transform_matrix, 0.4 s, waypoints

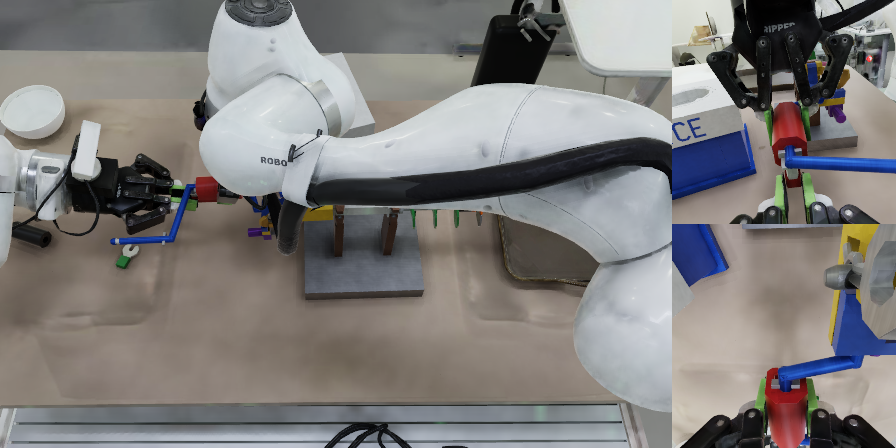R 472 146 140, -1 24 -97, -100 -4 0, 31. L 470 206 116, 4 -97 -25, -100 -4 -1, 13. Camera -13 -7 858, 51 -2 -86, -1 -100 2
right matrix: 0.037 -0.999 -0.007 0.472 -0.969 -0.038 0.245 0.146 -0.245 -0.002 -0.970 0.140; gripper: 0.031
left matrix: -0.004 -0.999 0.040 0.470 -0.247 -0.038 -0.968 0.206 0.969 -0.014 -0.246 0.116; gripper: 0.013

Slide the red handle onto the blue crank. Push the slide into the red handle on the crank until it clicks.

right matrix: 0.036 -0.999 -0.007 0.472 -0.969 -0.037 0.244 0.146 -0.244 -0.002 -0.970 0.140; gripper: 0.000
left matrix: -0.004 -0.999 0.039 0.470 -0.244 -0.037 -0.969 0.195 0.970 -0.013 -0.243 0.116; gripper: 0.000
